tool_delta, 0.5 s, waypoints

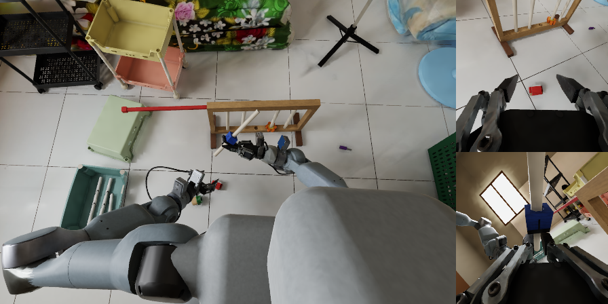R -11 905 288, -96 -25 13, -5 60 80, 15. L -73 1051 195, 48 70 53, 84 -20 -50, 76. Camera 1201, 0 96 28, 100 0 0

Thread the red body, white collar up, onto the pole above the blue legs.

R489495505501500500485 L452514526517483500499
